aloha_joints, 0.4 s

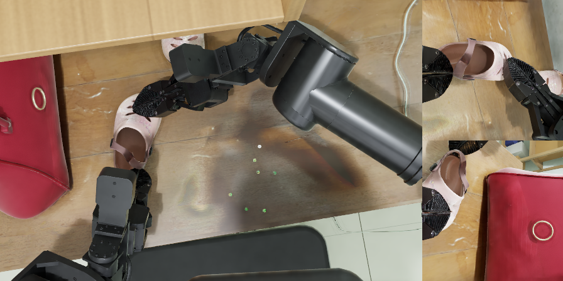R joints -35 -23 55 -88 -11 21 53, 397 114 61, -9 82 -56, 99 11 0, 0. L joints 33 20 -10 -152 24 71 18, 280 137 49, 61 -19 -77, -30 -95 0, 0. Camera 160 30 1069, 16 -2 -99, -15 -99 0
[0.574, 0.347, -0.176, -2.659, 0.417, 1.231, 0.311, 0.00, -0.616, -0.399, 0.955, -1.544, -0.185, 0.372, 0.932, 0.00]

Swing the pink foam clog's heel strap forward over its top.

[0.468, 0.310, -0.173, -2.666, 0.479, 1.340, 0.354, 0.00, -0.616, -0.398, 0.959, -1.539, -0.183, 0.378, 0.935, 0.00]
